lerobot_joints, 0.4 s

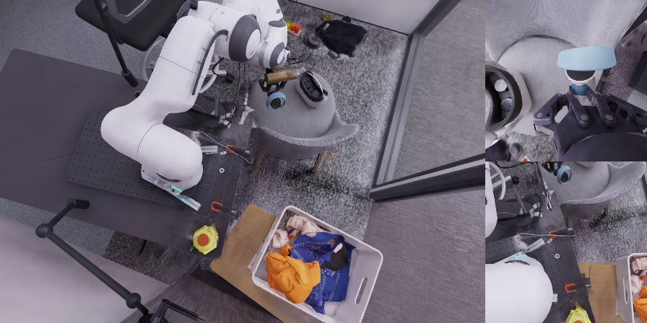R joints 78 68 -9 -90 -7 141 -38, 236 518 -52, 13 -32 -94, -90 -45 3, 36. Camera 266 -134 1094, -7 24 -97, 96 26 0
{"j1.pos": 78.1, "j2.pos": 67.7, "j3.pos": -9.1, "j4.pos": -90.5, "j5.pos": -7.1, "j6.pos": 141.1, "j7.pos": -37.8, "grip.pos": 41}

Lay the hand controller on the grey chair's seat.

{"j1.pos": 75.7, "j2.pos": 82.6, "j3.pos": -8.6, "j4.pos": -75.5, "j5.pos": -7.9, "j6.pos": 144.3, "j7.pos": -39.9, "grip.pos": 0}
